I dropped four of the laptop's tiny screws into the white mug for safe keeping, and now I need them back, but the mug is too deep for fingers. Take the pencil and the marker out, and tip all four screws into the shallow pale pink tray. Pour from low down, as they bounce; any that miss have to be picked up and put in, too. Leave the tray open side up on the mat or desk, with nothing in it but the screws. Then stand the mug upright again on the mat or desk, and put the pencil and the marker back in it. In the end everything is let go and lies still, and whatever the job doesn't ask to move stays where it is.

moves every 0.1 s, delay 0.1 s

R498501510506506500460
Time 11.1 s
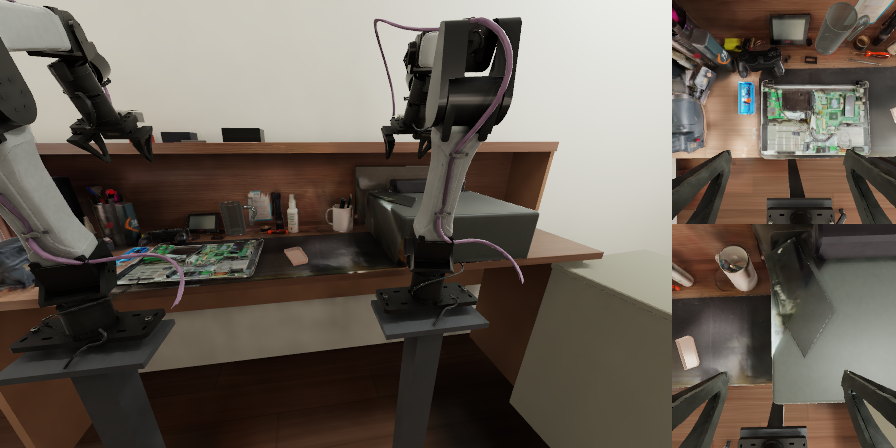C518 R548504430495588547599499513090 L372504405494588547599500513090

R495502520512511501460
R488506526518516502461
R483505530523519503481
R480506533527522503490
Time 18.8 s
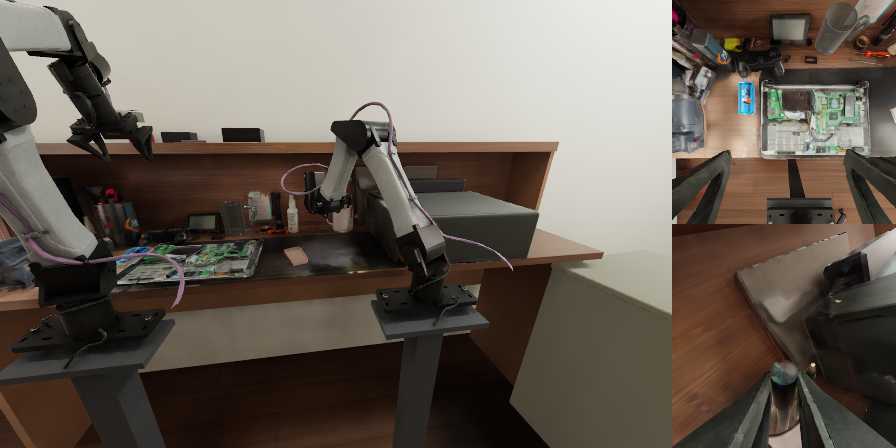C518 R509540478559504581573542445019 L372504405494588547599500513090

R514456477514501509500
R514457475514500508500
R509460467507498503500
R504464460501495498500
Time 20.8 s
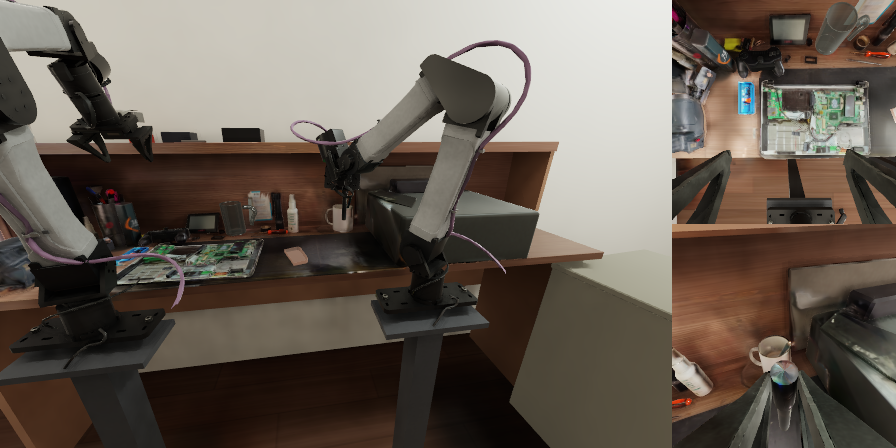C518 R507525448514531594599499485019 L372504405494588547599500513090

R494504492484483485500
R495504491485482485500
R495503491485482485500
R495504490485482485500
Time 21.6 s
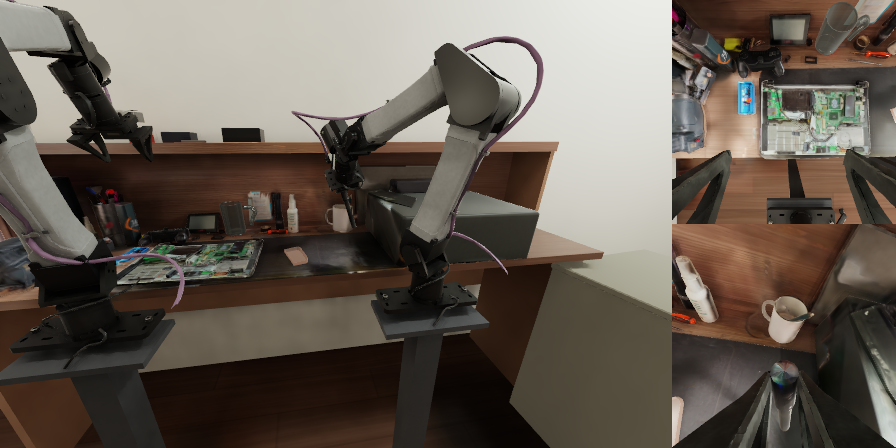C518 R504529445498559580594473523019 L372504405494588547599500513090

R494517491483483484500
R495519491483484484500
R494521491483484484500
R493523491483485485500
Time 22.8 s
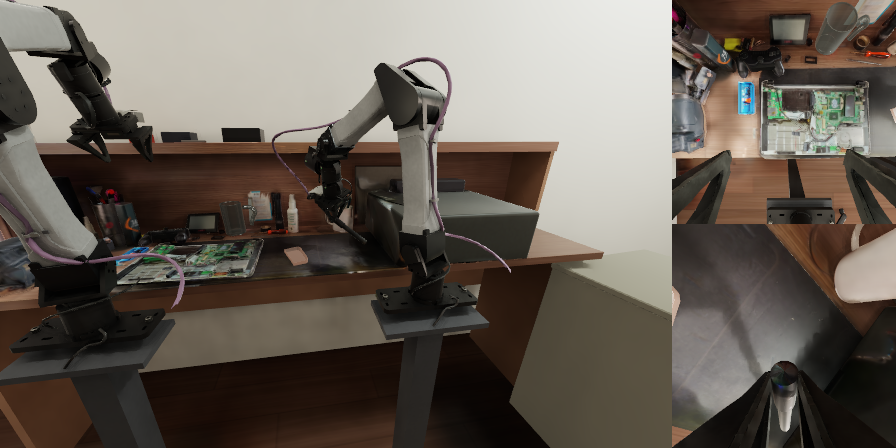C518 R497555441507594534561468573019 L372504405494588547599500513090

R493531486480485484500
R493531486480485484500
R494530487482486486500
R496526488485488488500
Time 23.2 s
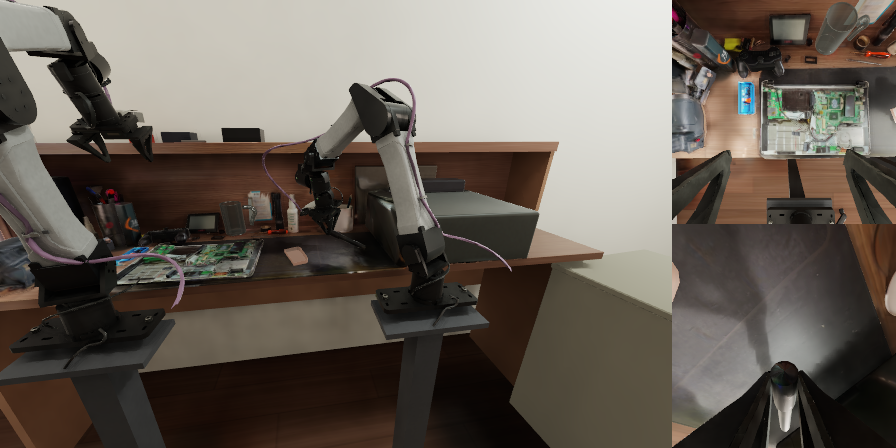C518 R493566440516597518547476585019 L372504405494588547599500513090

R498520489488490490500
R500515491492493493500
R501512492494495495500
R502510492496496496500
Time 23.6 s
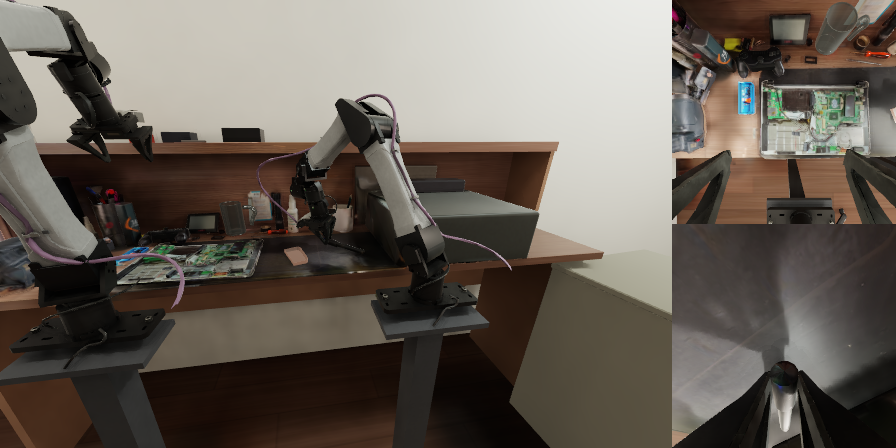C518 R491573439522597510540481590019 L372504405494588547599500513090

R501510493497496496500
R500511494497497497500
R501510495497497497500
R502510495497497497500
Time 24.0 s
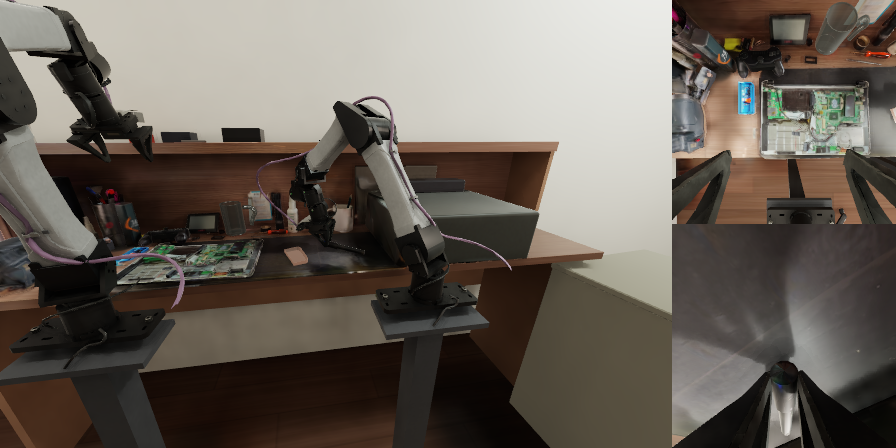C518 R491575439523597509538482591019 L372504405494588547599500513090

R502510494497498497500
R503509494497498497500
R503508494498498497500
R503508494498498497500
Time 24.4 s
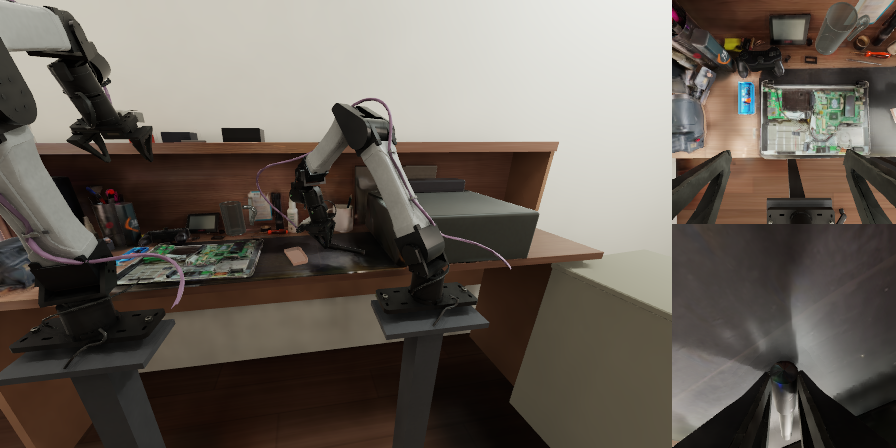C518 R491576439523597509538483591019 L372504405494588547599500513090

R503508494498498497500
R503508494498498497500
R503508494498498497514
R503508493498498497511
R503507493498498497506
R503504494498498498500
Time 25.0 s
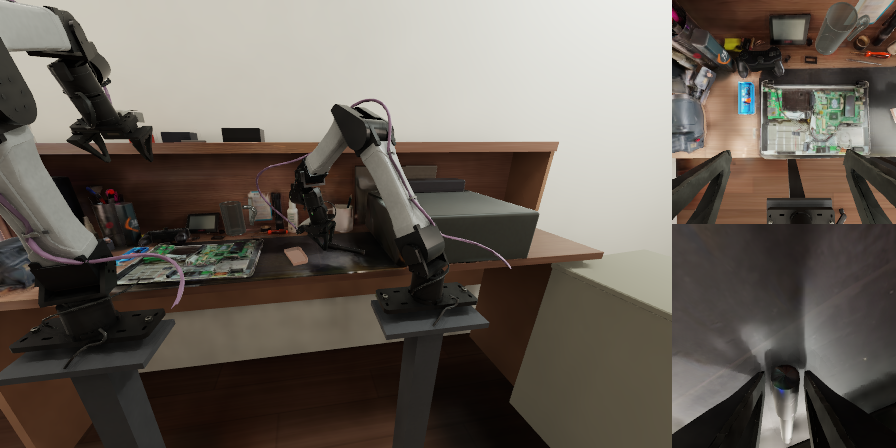C518 R491577439524597509537482591030 L372504405494588547599500513090

R503504494497499498500
R504504494497499498500
R504504495497500499500
R504504494497500499500
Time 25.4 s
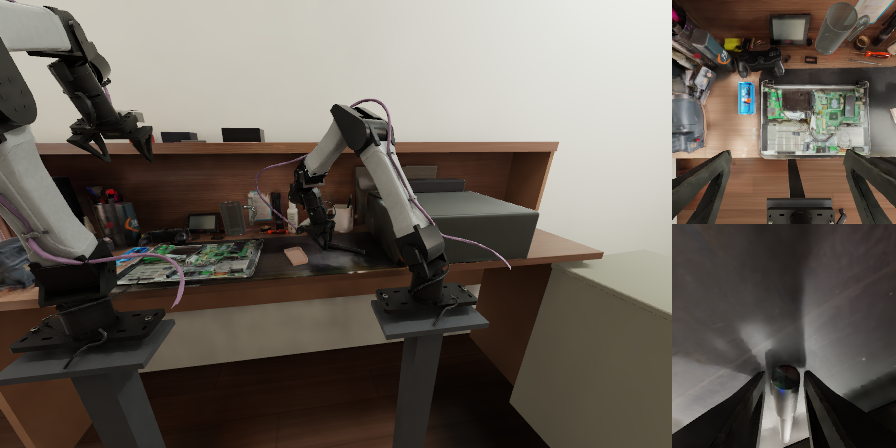C518 R491577439525596510536481591030 L372504405494588547599500513090

R504504495497500499500
R504504495
R504504495
R504503495
R504504495
R504504495
R504503495
R504504495
R504503495
R504504495497501498500
R504504495
R505495493497501498500
R506486491496501497500
R504474495499503499500
R500462500503504501500
R495460511512509507500
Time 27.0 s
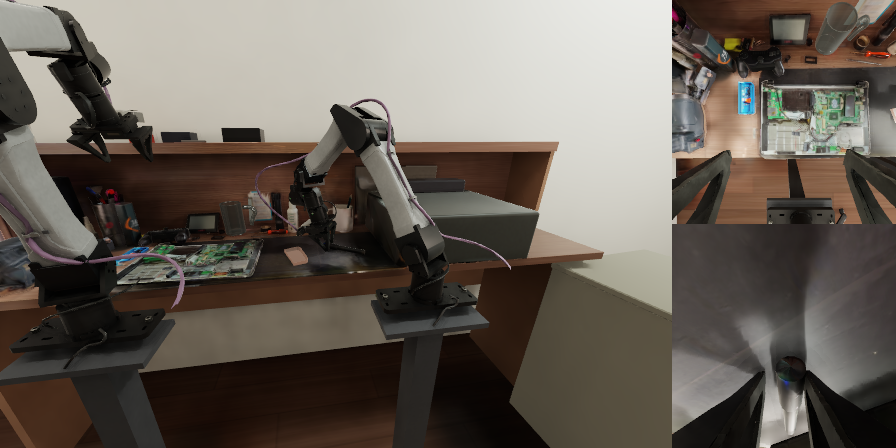C518 R493576436527596506535485592030 L372504405494588547599500513090

R492460520519513512500
R495462524524516515500
R497466527527518516500
R498469528527518516500
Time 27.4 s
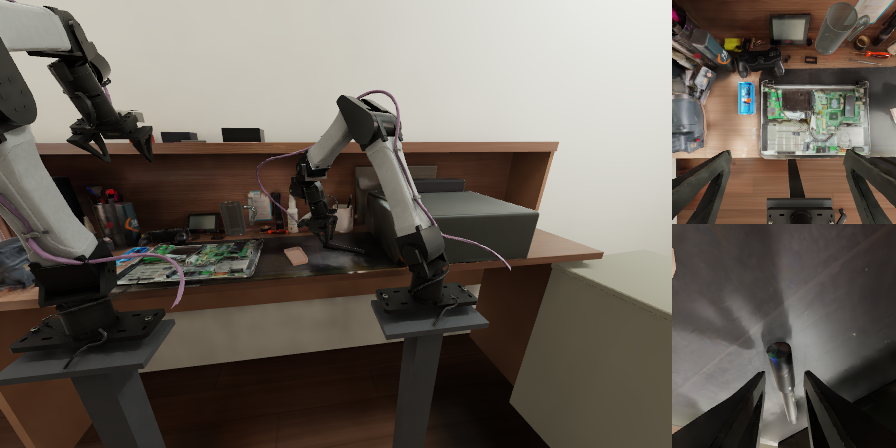C518 R492571437522597513545478587030 L372504405494588547599500513090

R497470531528519516500
R497468533529520517500
R498467534530520517500
R498465535530520517500
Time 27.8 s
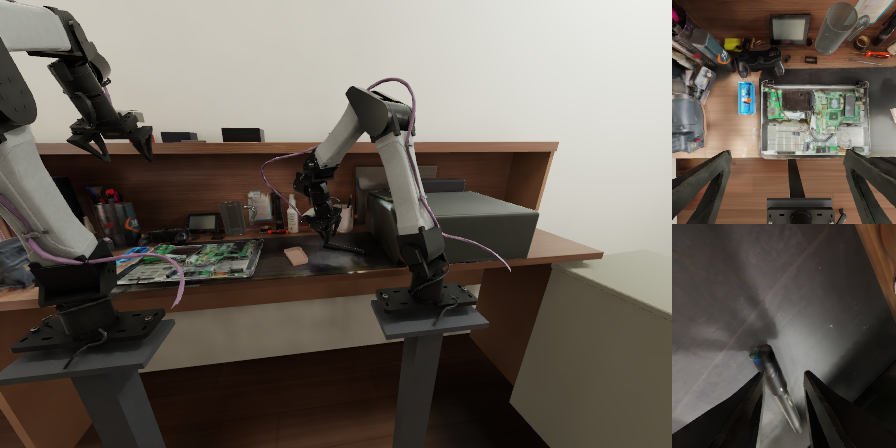C518 R494570440516595528559468574030 L372504405494588547599500513090

R498464535530520517500
R498463536530520518500
R500463535531521518500
R500461535531521519500
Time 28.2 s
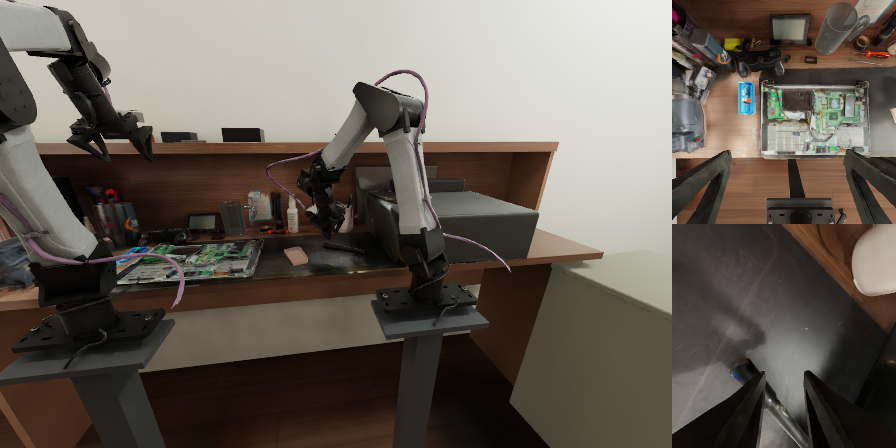C518 R495569443513590542570462560030 L372504405494588547599500513090

R500460535532521519500
R499458535532521519500
R500457534532521519500
R500456534532521520500
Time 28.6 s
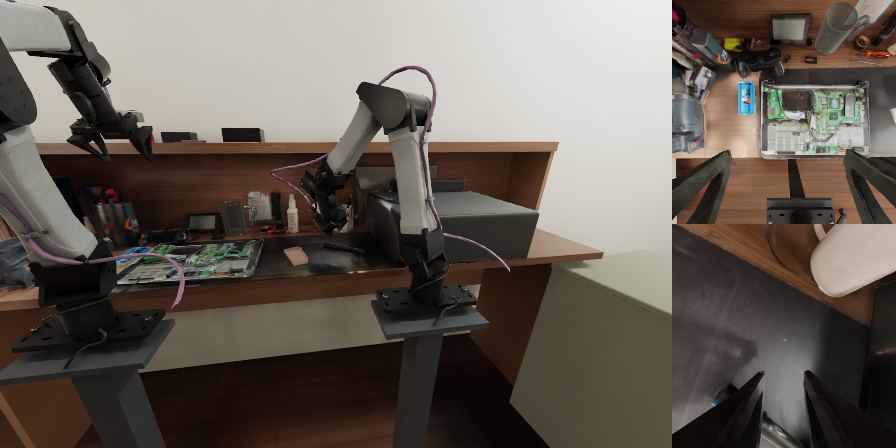C518 R498567447513581557582459540030 L372504405494588547599500513090

R501455533532521520500
R501454532533521520500
R501453531533521520500
R501454529533520520500
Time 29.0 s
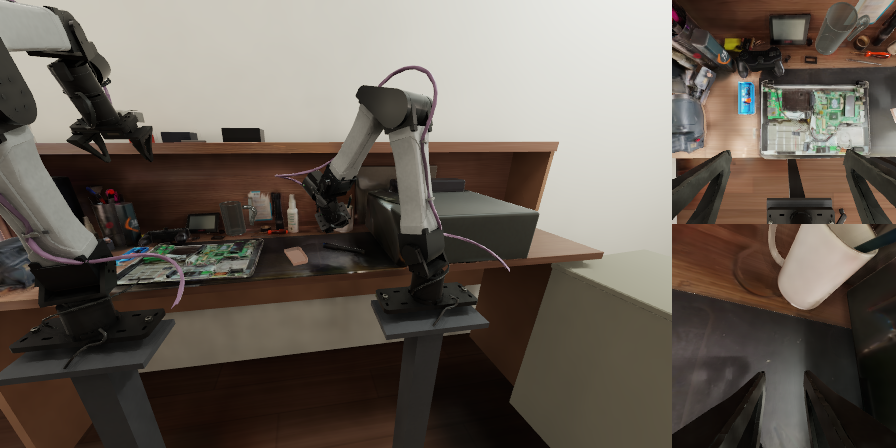C518 R500565452516568571591462515030 L372504405494588547599500513090

R501456528533520520500
R502459526532520520500
R503462525531520519500
R504464523530520519500
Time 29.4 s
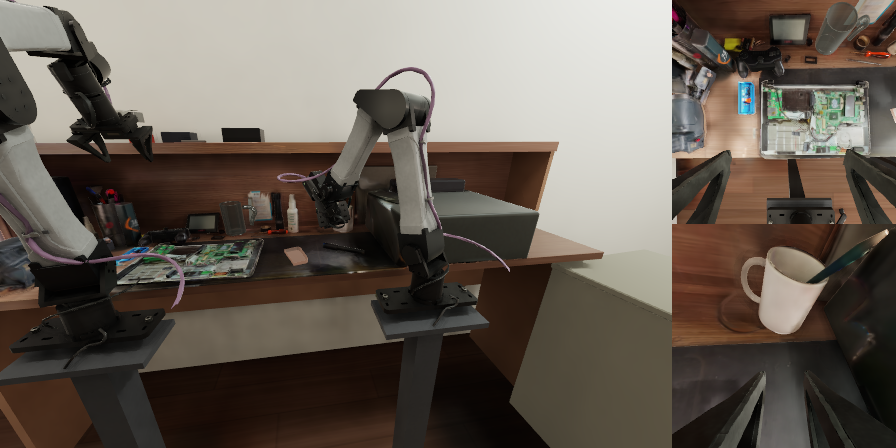C518 R501560457521553582596472494030 L372504405494588547599500513090

R504464522530521519500
R505464521531521519500
R506464520531521519500
R506462520531520519500
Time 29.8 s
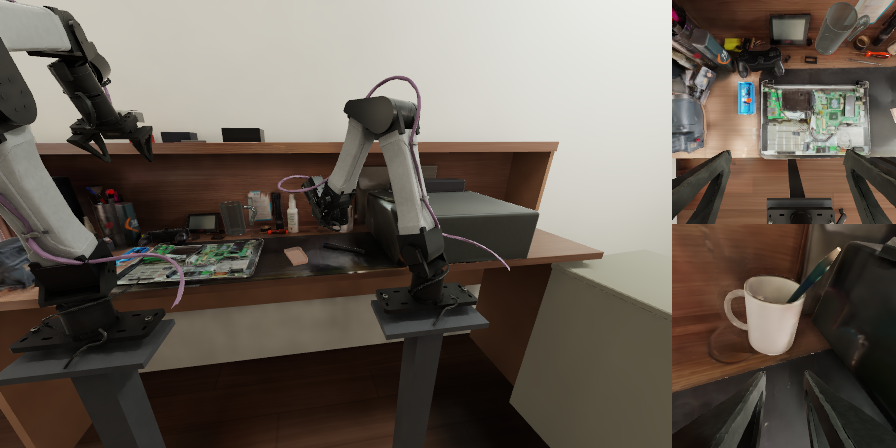C518 R503559461530539587595484474030 L372504405494588547599500513090

R505460519531520520500
R505459519532520521500
R505459519532520521500
R506460518531520520500
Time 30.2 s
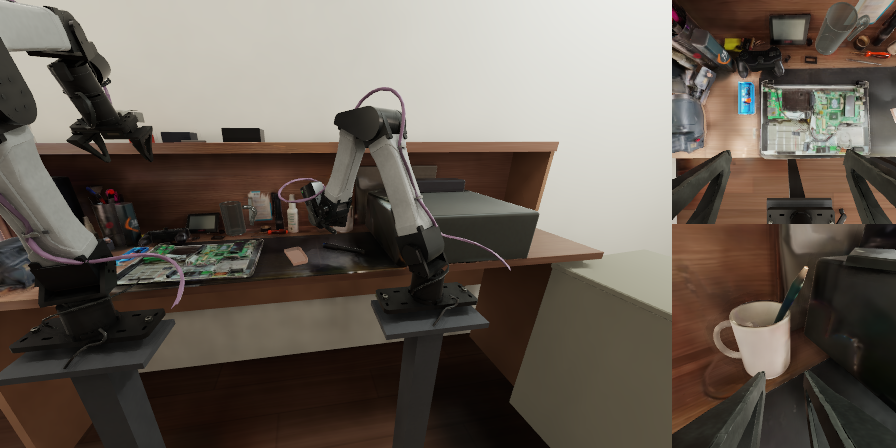C518 R504557465540524588591499459030 L372504405494588547599500513090

R507462516530519519500
R507464512525516517500
R507467510523515516500
R507469511522515515500
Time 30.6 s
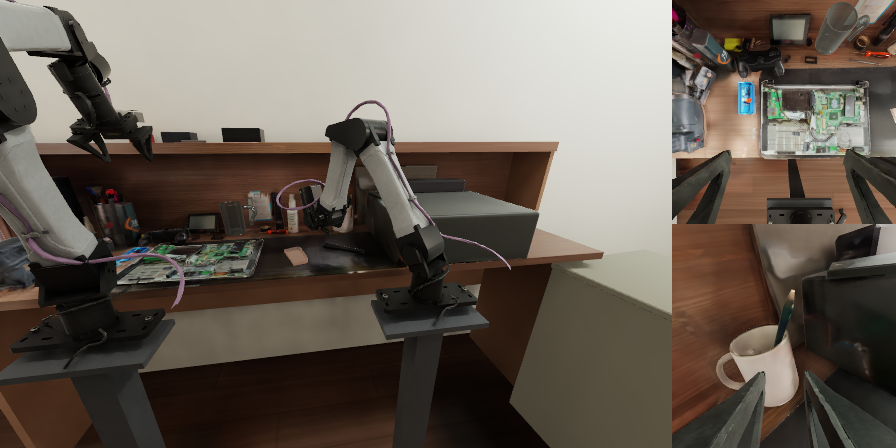C518 R504554468549511586585517449030 L372504405494588547599500513090

R507473511520513514500
R507478509516511511500
R507480507513509509500
R505479507511507508500
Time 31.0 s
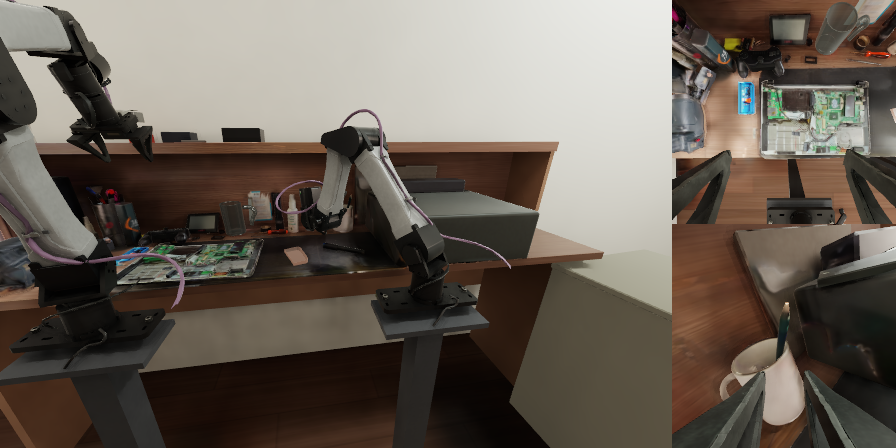C518 R505552470556505583579528445030 L372504405494588547599500513090

R504480506509505507500
R504481505508504507500
R504481505507504507500
R504482505507504506500
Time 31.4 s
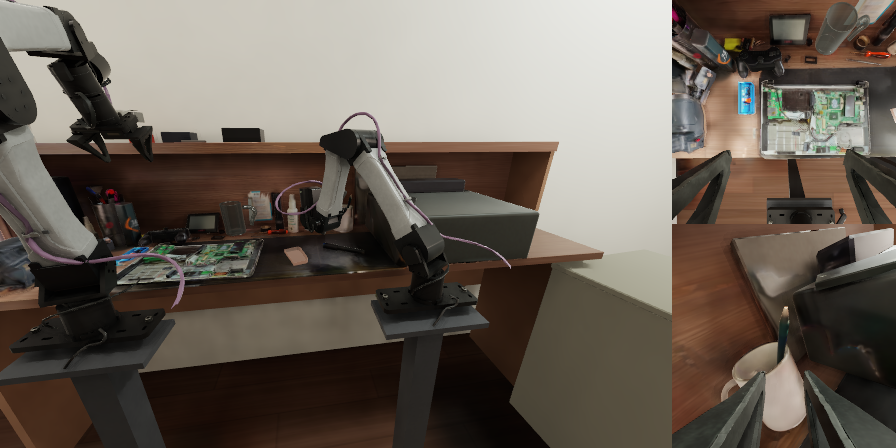C518 R505552470557503582577531444030 L372504405494588547599500513090

R504482505507504506500
R503483504506503506500
R502488502504502504500
R500491500503501503500
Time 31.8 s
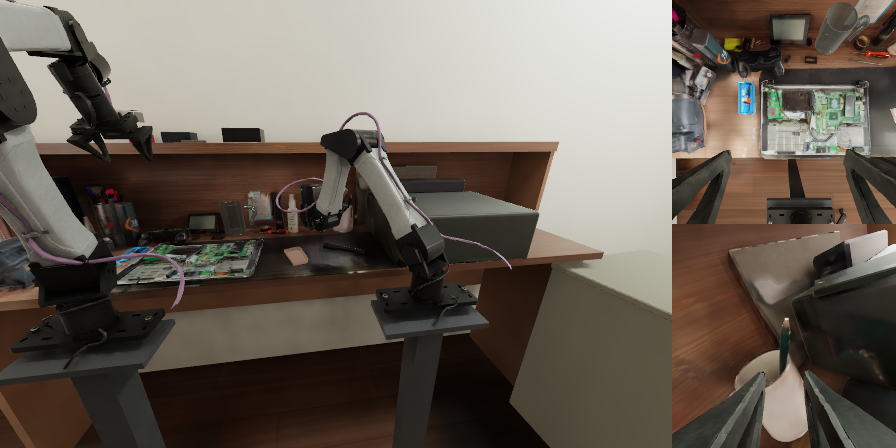C518 R506550472560502580575535443030 L372504405494588547599500513090

R500492500502500502500
R499492501
R499493501
R499495501
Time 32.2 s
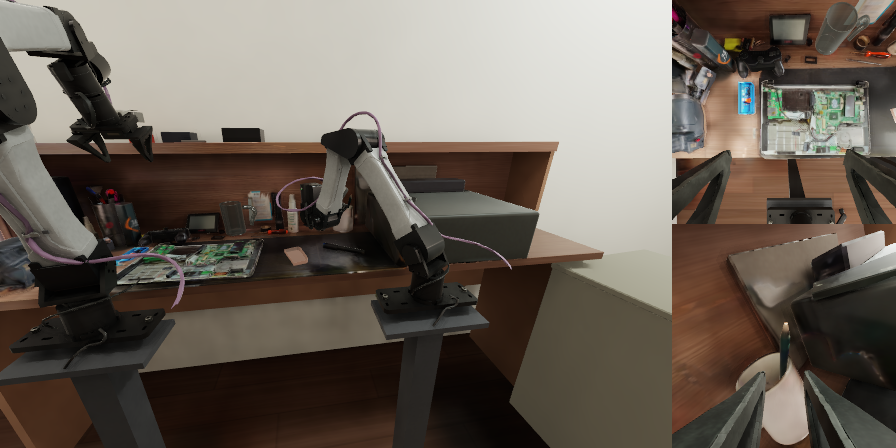C518 R506548472560502580574537443030 L372504405494588547599500513090

hold
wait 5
R502501504500499500500
R505501508501498501500
R509501513
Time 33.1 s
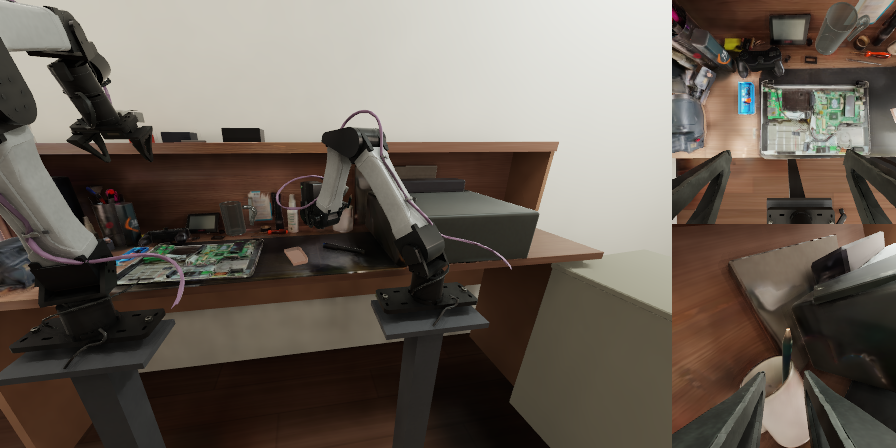C518 R506547472560502580573538444030 L372504405494588547599500513090

R511501516
R510501515502499502500
R507502513
R505504511
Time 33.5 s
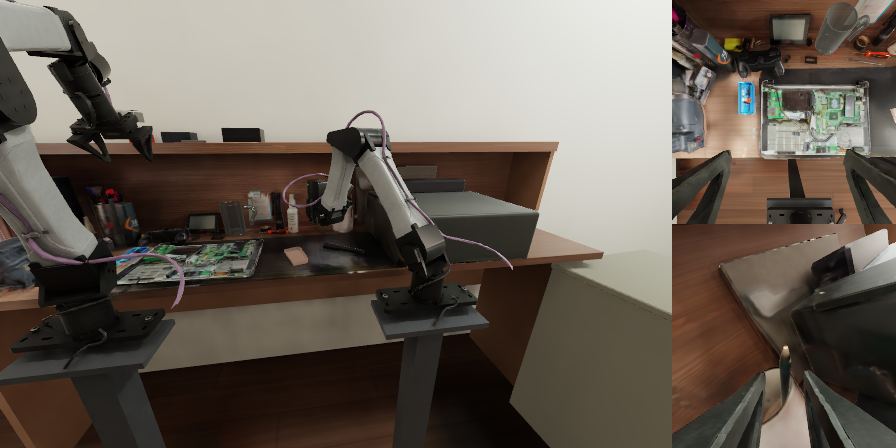C518 R511546476561501579572540444030 L372504405494588547599500513090

R503506509
R503507508
R502509506
R503509506
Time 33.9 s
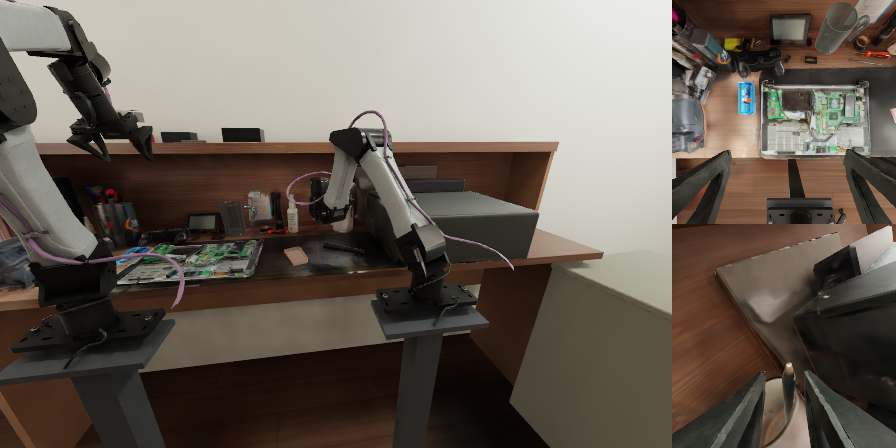C518 R513545479561501580572542445030 L372504405494588547599500513090

R504510506498500499500
R502510505
R501511503
R499512501498499498495
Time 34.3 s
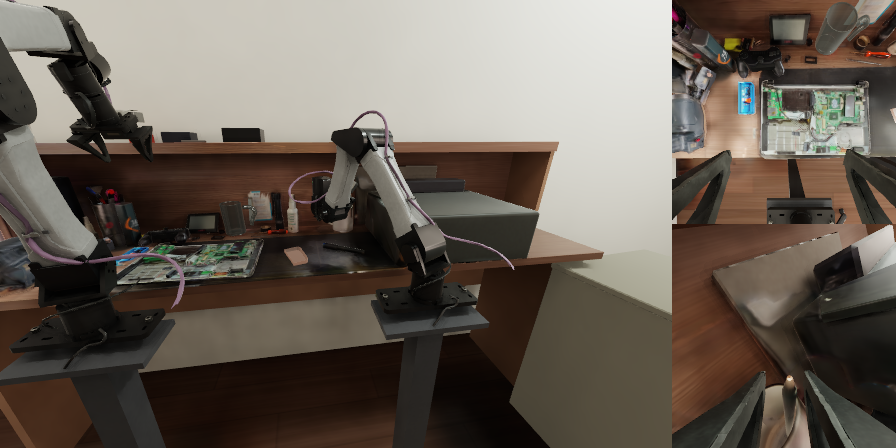C518 R514545481561501579571543445030 L372504405494588547599500513090

R499512500497499498495
R499512500498499498492
R499512500498499498492
R499512500498499498492
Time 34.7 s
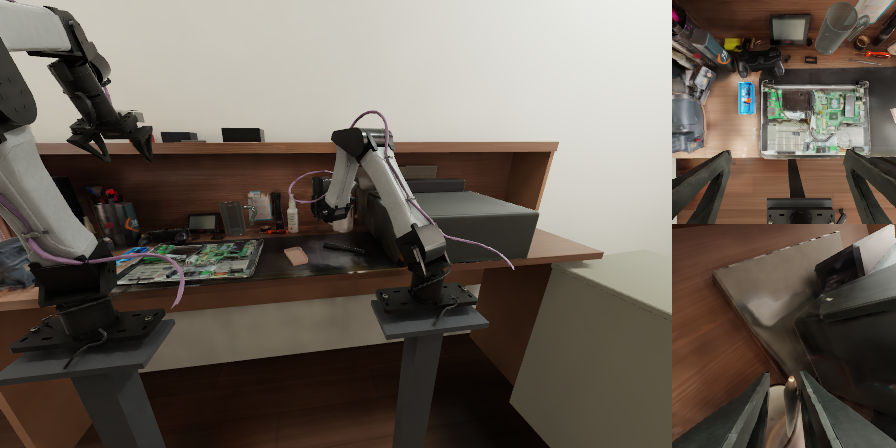C518 R514545481561501579571543445023 L372504405494588547599500513090

R500510500498500498492
R500506500498500499492
R500502500499500500494
R500500500500500500495
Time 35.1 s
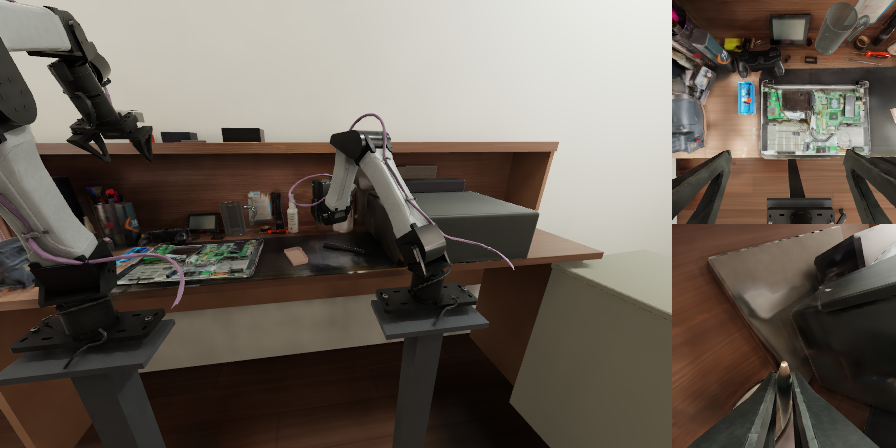C518 R514547481560502580572541444010 L372504405494588547599500513090

R500500500500500500495
R500500500500500500495
R501495497500500500495
R501490494500501500506
